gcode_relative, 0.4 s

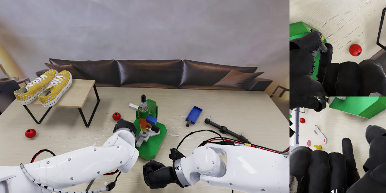R 342 -32 60, 68 21 -70, 30 -95 0, 30, tips -44 -127 196, -24 -160 196, -42 -128 96, -29 -131 86, -8 -124 83. L 460 82 56, 1 5 -100, 99 15 1, 10, tips -7 146 194, -7 157 180, -28 134 93, -16 135 89, 2 128 78. Camera 83 -17 686, 72 1 -69, 1 -100 -1

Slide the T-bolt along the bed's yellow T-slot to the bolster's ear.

T1 G91 G1 X0.0 Y0.0 Z0.0 A0.0 B0.0 C0.0 S31.9
T2 G91 G1 X0.4 Y-1.0 Z0.1 A-0.7 B0.3 C-0.1 S0.0
